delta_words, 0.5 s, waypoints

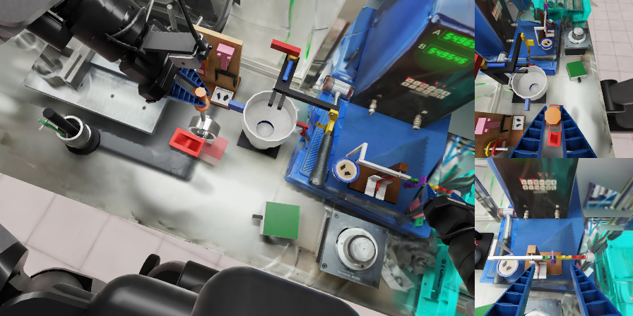R 430 586 91, 23 71 67, 95 0 -32, 49. L -34 518 249, 68 69 -23, -31 -1 -95, 18. Camera 882, 6 96 26, 100 -6 0

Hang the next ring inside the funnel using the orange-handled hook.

R right 0 tipaway 0 open 1 L right 101 up 12 away 2 tipaway 4 cw 2 tipright 2 close 18
